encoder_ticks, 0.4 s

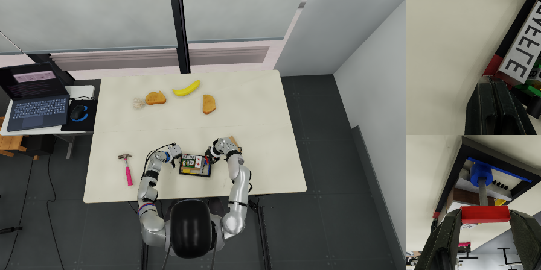R joints -91 -32 132 52 -106 21 -64, 312 -77 72, -18 43 -88, -96 -26 7, 44. L joints -53 25 -37 49 -8 12 -54, 359 69 24, 26 -62 -74, -93 -37 -1, 0. Camera 68 -35 1104, 35 -2 -94, -7 -100 0
1016,1679,3550,2637,840,2286,1316,44,1448,2336,1624,2607,1954,2185,1432,0

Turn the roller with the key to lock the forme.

956,1625,3560,2502,845,2220,1393,32,1450,2335,1621,2604,1956,2194,1433,0
